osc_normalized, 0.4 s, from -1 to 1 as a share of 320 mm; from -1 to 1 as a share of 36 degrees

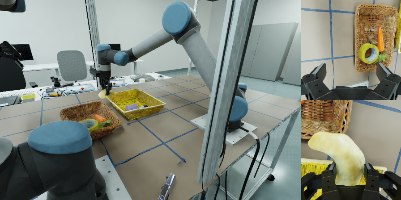R 595 93 124, 16 2 -99, 97 17 16, 44. L 406 501 327, 0 -36 -93, 1 -93 36, 85. Camera -343 355 440, 77 -52 -38, -56 -83 0

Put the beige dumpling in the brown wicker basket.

[-0.160, 0.311, -0.042, 0.011, -0.011, 0.743, 0.91, 0.000, 0.000, 0.000, 0.000, 0.000, 0.000, -1.00]
